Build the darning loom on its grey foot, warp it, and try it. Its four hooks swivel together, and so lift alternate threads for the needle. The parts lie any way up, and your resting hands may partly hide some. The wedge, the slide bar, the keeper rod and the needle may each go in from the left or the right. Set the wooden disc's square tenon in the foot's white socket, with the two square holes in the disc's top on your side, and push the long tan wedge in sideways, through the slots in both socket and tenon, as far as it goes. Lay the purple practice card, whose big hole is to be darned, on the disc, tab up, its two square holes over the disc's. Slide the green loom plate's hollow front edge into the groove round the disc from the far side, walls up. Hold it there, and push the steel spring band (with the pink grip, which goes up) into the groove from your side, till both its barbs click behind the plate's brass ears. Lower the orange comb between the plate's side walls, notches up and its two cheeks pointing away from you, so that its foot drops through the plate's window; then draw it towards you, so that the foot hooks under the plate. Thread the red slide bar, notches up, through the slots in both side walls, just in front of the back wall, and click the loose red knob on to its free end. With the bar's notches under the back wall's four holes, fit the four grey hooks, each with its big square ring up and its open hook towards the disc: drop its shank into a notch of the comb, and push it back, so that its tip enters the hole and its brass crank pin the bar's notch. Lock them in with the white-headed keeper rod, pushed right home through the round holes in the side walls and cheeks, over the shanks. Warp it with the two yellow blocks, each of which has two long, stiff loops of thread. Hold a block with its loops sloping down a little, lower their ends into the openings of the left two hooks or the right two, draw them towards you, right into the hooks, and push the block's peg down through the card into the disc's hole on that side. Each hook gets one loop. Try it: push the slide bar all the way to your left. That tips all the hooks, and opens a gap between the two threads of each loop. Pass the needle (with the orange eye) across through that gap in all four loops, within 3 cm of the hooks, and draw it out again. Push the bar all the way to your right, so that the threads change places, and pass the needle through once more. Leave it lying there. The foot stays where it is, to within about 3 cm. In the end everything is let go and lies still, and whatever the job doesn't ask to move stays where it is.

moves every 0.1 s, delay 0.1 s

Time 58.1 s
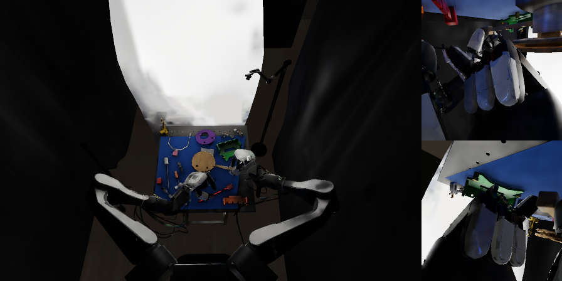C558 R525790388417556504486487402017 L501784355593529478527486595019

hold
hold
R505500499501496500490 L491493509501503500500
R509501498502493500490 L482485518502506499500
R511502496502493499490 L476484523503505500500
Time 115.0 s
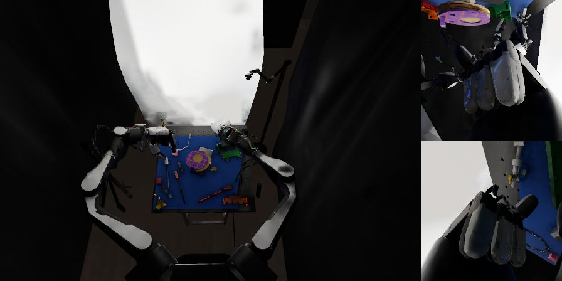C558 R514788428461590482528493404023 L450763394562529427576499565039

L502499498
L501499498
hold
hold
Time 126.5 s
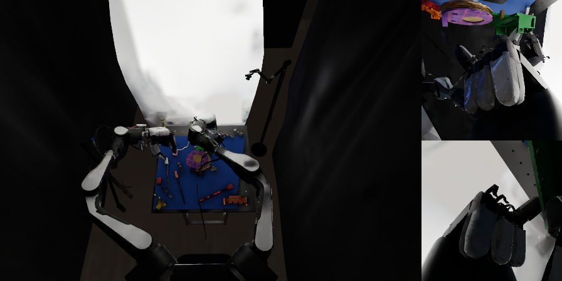C558 R491776431462591516464501407004 L450763394561529426577499564040

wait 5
R500501500
R500501501
hold
hold
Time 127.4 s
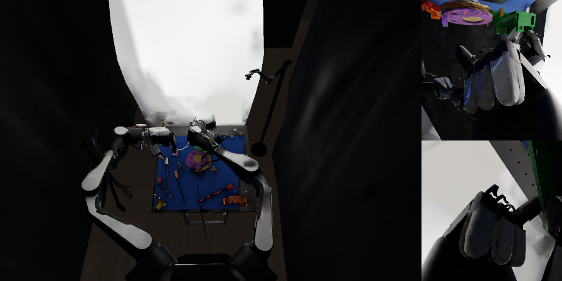C558 R491777430462591515465501407004 L450763394561529426577499564040

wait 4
R500500499
R500499498
R499499497
R499499497
R499500496
R499500495
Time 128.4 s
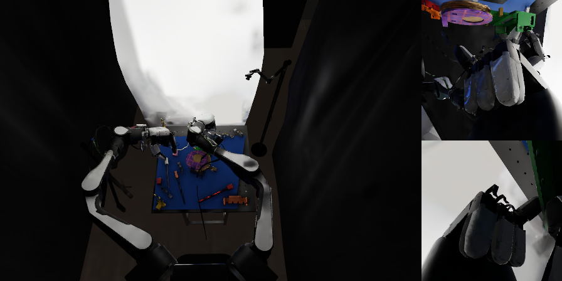C558 R490777430462591515465501407004 L450763394561529426577499564040

R500500497
hold
R502500500
R502500500
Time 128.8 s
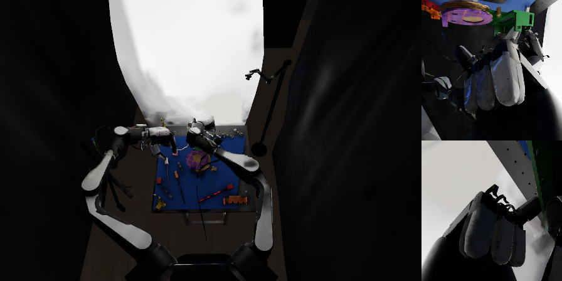C558 R490777429461591515464500407004 L450763394561529426577499564040

R502500500
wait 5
R500499498
R499499496
R498500495
R497500496
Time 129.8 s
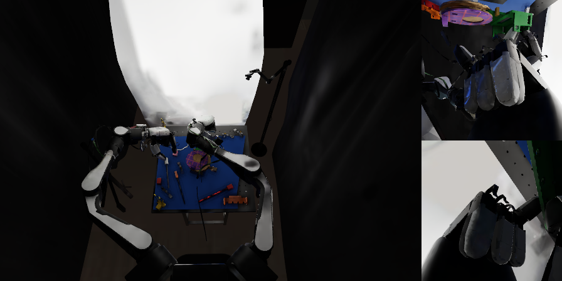C558 R490777428462591515464500407004 L450763394561529426577499564040

R497500496
R498500496
R498500497
R498500498
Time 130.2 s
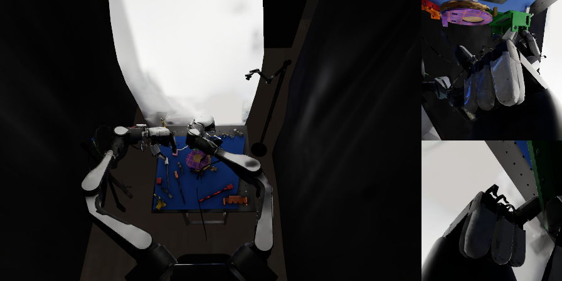C558 R490776427462591516464501407004 L450763394561529426577499564040

R498500498
R498500499
R498500499
hold
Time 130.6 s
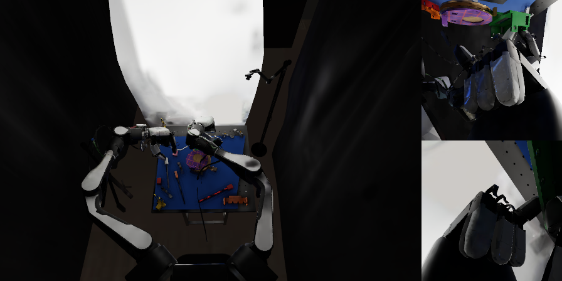C558 R490776427462591516464501407004 L450763394561529426577499564040

hold
L500497502507505502495
L500494504514509504495
L502495507516510504500
L502500508516510504500
L502506510516510505500
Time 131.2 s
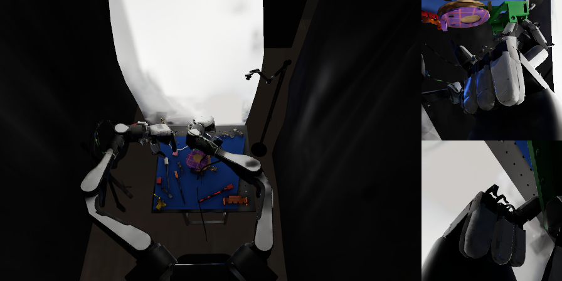C558 R490776427462591516464501407004 L450762396549548427585491552039

L503509512515510505500
L503512513515510505500
L503514513515511505500
L503516513515511505500
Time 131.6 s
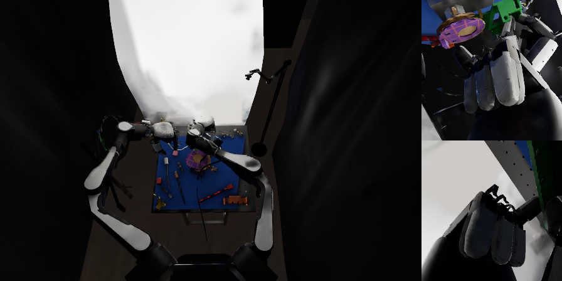C558 R490776427462591516464501407004 L450766402535568435592486535039

L502518513515510505500
L502520513514510505500
L502520513514510505500
L503521513515510505500
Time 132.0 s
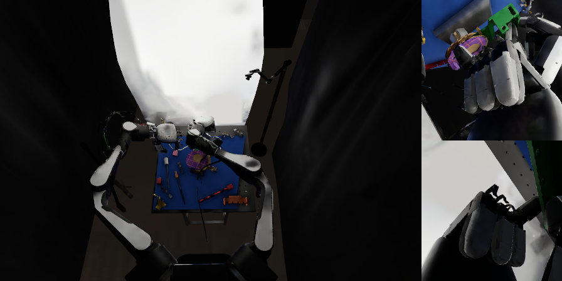C558 R490776427462591516464501407004 L450774408521584449598487518039

L503521512515510505500
L503521511514510505500
L502520509513509505500
L502514505508505503500
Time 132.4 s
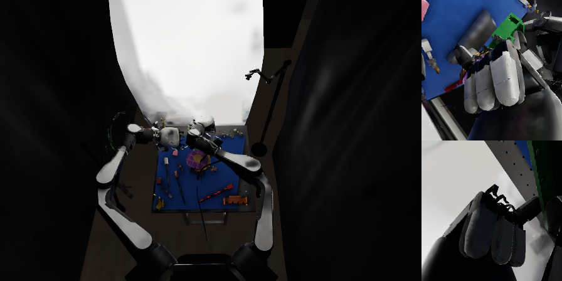C558 R490776427462591516464501407004 L451781413509594468600491501039

L501512503507505502500
L501512505509506503500
L501512503507505503500
L501509502505504502500
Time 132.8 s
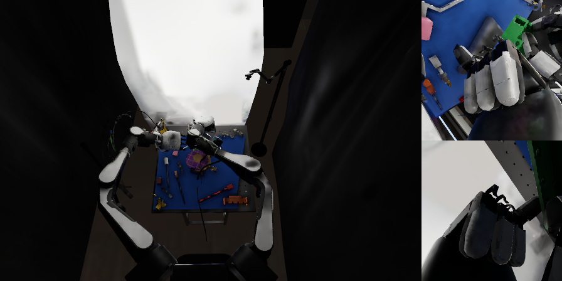C558 R490776427462591516464501407004 L451786414504598479600494492039

L500508501505503502500
L500508501506503502500
L500508500506504502500
L500508500506504502500
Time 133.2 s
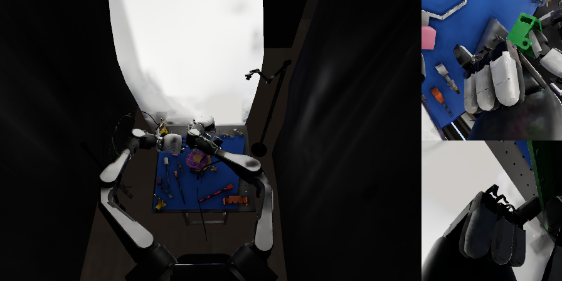C558 R490776427462591516464501407004 L452789415501599487599498486039

L499508501505503502500
L499505500503501501500
L499502500
hold
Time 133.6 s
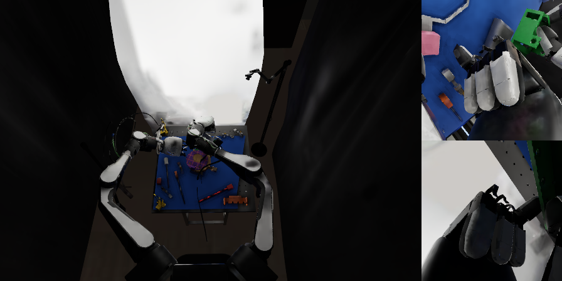C558 R490776427462591516464501407004 L452791415499600492598499483039

hold
hold
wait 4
L500507500
L499514500
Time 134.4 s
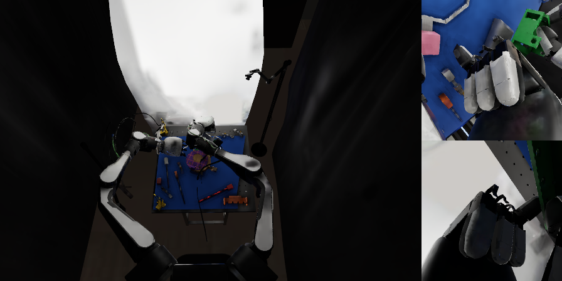C558 R490776427462591516464501407004 L452791415500600493599499483039

L498517499
L500517499
L501513499
L502510499
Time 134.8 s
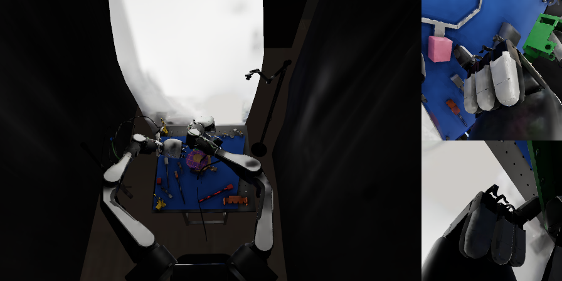C558 R490776427462591516464501407004 L450797415499600493599500484039

L502507499
L502505500
L502504500
L502503499
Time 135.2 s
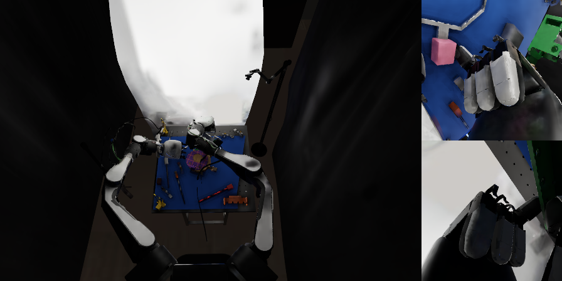C558 R490776427462591516464501407004 L451798415500600493599499484039

L503503499500501501463
L502503499500501501463
L502502499500501500478
L502501499500501500483
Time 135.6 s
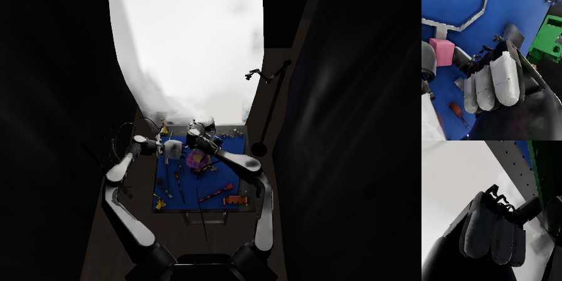C558 R490776427462591516464501407004 L451798416499600493599499484021

L502501499500501500483
L501501499500500500483
L501493499
L500484499
L499477500
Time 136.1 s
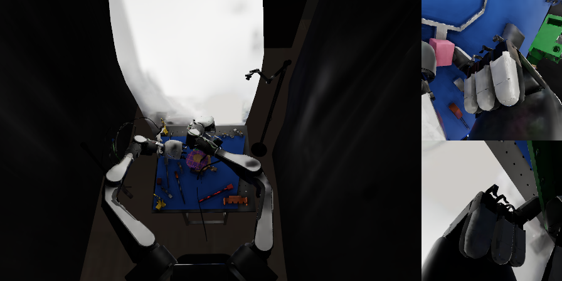C558 R490776427462591516464501407004 L452798414498600492598501483021

L497472503
L495480504
L495489503
L496496502
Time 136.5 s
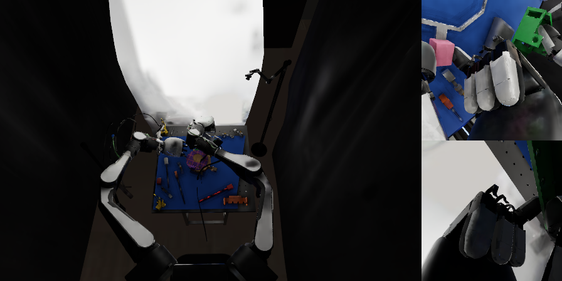C558 R490776427462591516464501407004 L452791415499600493598500482021

L497497502
L497497502
L497497502
L497498501
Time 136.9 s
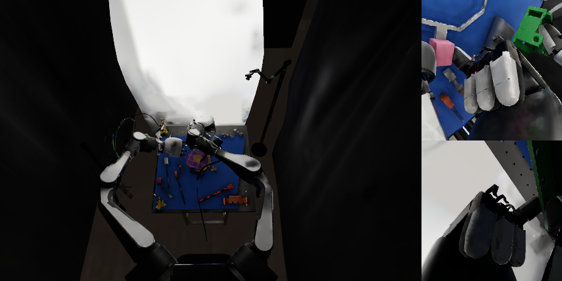C558 R490776427462591516464501407004 L452791415499600493598500482021

L498498501
L499498501
hold
hold
